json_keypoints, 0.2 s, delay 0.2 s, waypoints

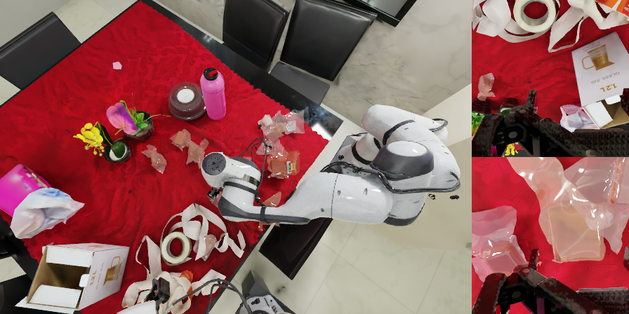R 411 89 99, 0 0 -100, -5 100 0, 87. L 347 463 387, 45 1 -89, -2 100 0, 87. Camera 255 200 1022, 19 -26 -95, -80 -60 0
{"right": {"points": [410.8, 89.8, 218.7, 413.7, 35.6, 98.9, 408.3, 142.9, 98.5]}, "left": {"points": [292.4, 461.7, 493.8, 345.5, 516.7, 386.8, 347.8, 409.3, 386.7]}}

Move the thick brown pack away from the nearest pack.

{"right": {"points": [414.5, 94.0, 217.3, 416.1, 40.1, 97.4, 412.2, 147.5, 97.2]}}
